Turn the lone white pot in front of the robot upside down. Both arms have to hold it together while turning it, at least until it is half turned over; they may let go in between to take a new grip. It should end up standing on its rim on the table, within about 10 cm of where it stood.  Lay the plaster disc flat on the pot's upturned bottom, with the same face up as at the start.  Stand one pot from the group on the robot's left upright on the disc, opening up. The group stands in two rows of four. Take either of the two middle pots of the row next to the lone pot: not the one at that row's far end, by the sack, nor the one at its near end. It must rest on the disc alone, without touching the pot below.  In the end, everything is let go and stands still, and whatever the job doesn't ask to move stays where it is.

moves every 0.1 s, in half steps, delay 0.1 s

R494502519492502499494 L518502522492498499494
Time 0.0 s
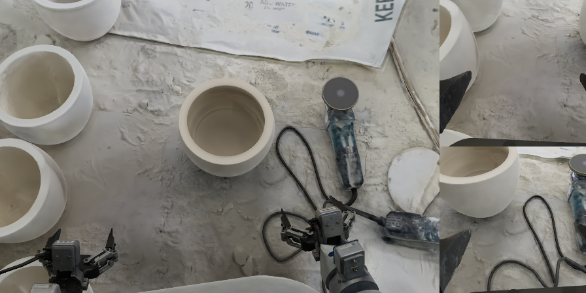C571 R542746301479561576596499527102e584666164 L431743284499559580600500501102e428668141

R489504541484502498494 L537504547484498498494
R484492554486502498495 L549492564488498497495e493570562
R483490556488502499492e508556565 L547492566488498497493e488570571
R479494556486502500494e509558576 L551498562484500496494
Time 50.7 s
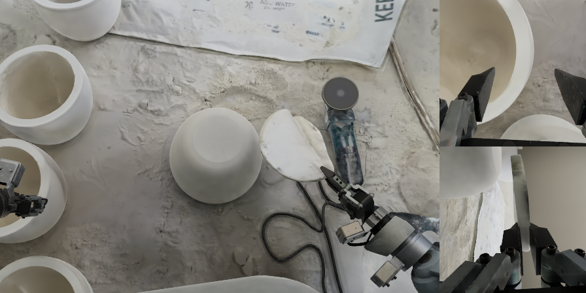C571 R545742318432509573495400507009e625655237 L401745299506595530598501479060e358632205

R454504517502494502492
R454504517502494502492
R440508517502490502492
R421504521504488504492
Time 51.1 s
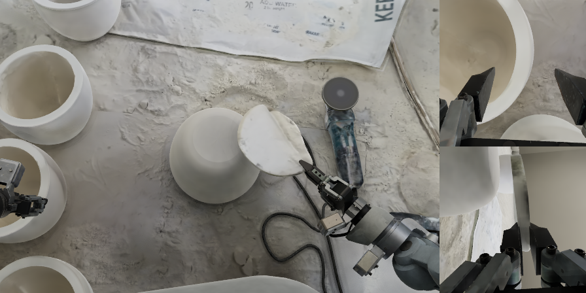C571 R534743322428506569496400505009e621660240 L401745299506595530598501479060e358632205

R452504514504494502492
R454506515502494502492
R440508517502490502492
R423504523504488504492e464542514
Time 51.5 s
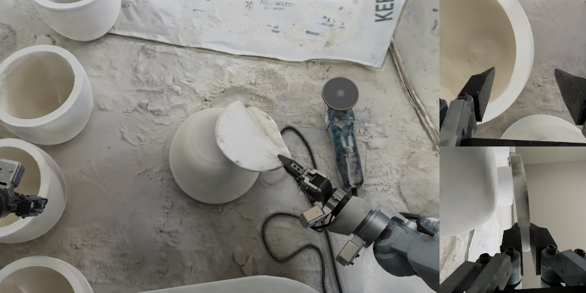C571 R525744325424504565497400503009e617665242 L401745299506595530598501479060e358632205

R452502514504494502492e475530505
R466512516502498502492
R466524512502496500492
R456522511
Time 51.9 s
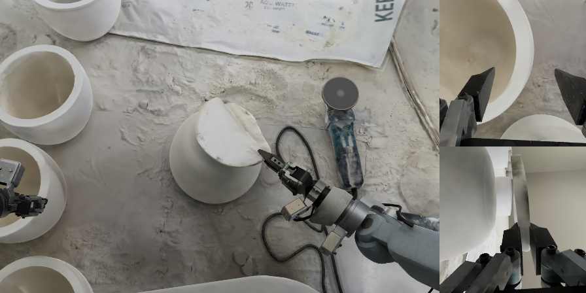C571 R514746328421501561499400501009e611672245 L401745299506595530598501479060e358632205

R473514507
R483518504
R488522503
R488522501
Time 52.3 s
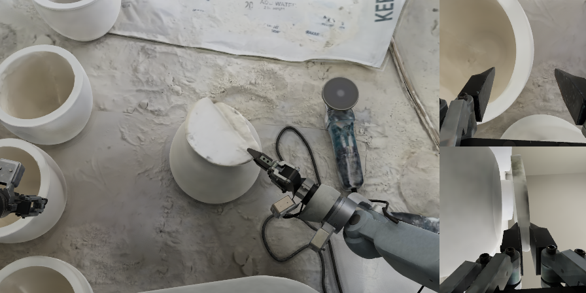C571 R511749329421501561499400500009e607676246 L401745299506595530598501479060e358632205

R490518501
R490516501
R490510501
R492512499
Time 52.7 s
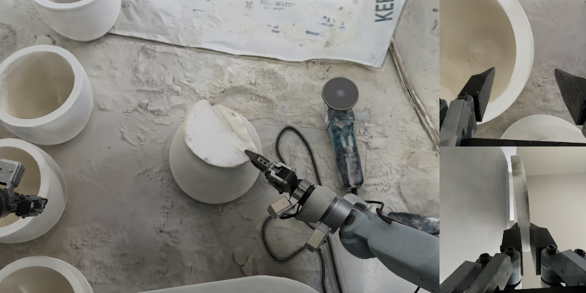C571 R510752329421501561498400500009e604678247 L401745299506595530598501479060e358632205

R494514499
R494512499
R494506499
R494506497
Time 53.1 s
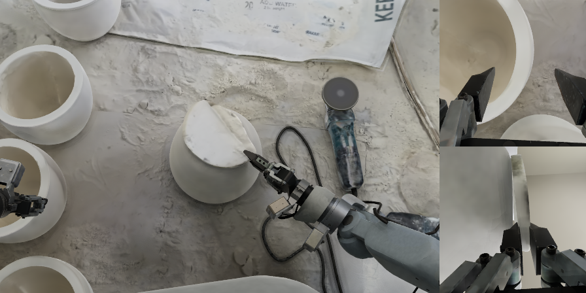C571 R509753330421501561499400500009e603680247 L401745299506595530598501479060e358632205

R494506497
R494506497
R494504497
R496504496
R496504498
R498502498
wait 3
R502502498500498500516 L502506502
R502502498500498500516 L502510502
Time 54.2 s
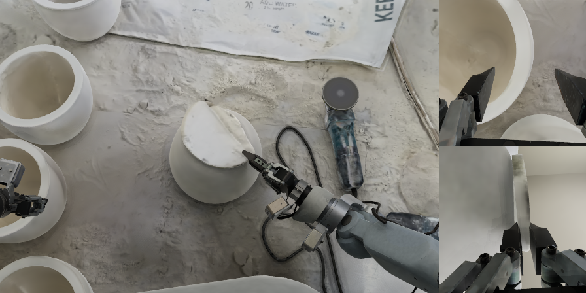C571 R509754329420501560499400500010e603680247 L401745299505595531598501479060e358633206

R511500493500500500518 L504518504
R520496488500500502509 L505524505
R541496473500500500513 L507530505
R557498460500500500511 L507532507e501512522
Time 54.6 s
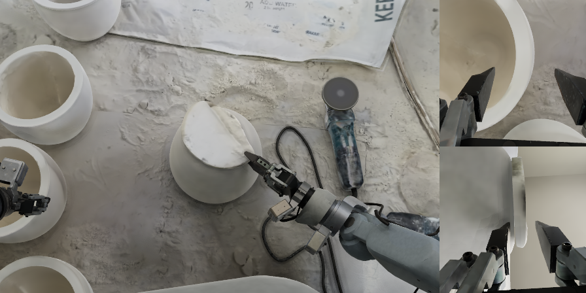C571 R512753327420500560500400500030e605678246 L402749300505595531598501479060e359635207

R562498455500500500508 L507532505e501508524
R558492454500500500511 L503530508498502500493
R558484454500500500509 L503532510500502500493
R557482456498500500506 L501530510500500500495
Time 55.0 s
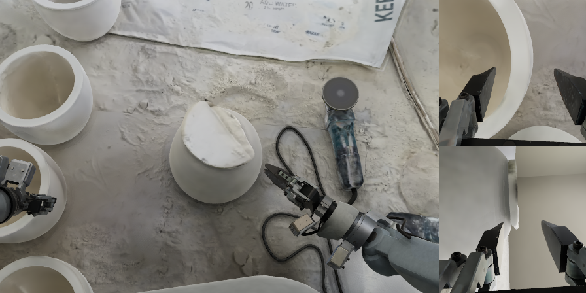C571 R524752318420500560499400500044e611673242 L403755302506595531598501478055e359638211

R557482456498500500510 L503532506500500500493
R557480456500500500508 L503532506500500500494
R553482460500500500506 L504532504498500500495e503506525
R533490474 L502520502e501496524
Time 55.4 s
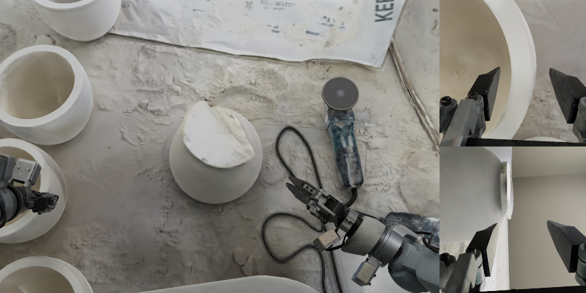C571 R534748311420501560499400500052e617667239 L403760303506595531598501478049e360641213

R527490479500500500509 L499514506500500500494
R527488479500500500509 L501514506500500500495
R531492479500500500507 L504516504
R524494483e508490481 L504512502
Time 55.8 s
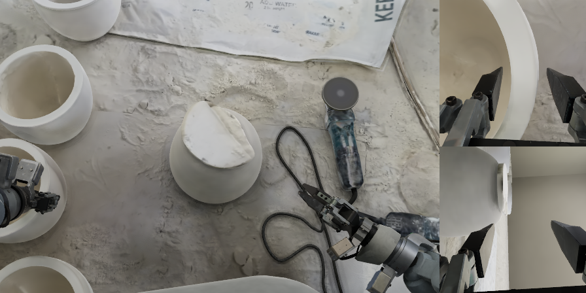C571 R539746307420501560499400500060e620663237 L403763304506595530598501479044e361642216

R518496486e508492481 L502510502e500494516
R521494492 L502510502e498490518
R517494492 L502508502
R515494492 L504506502
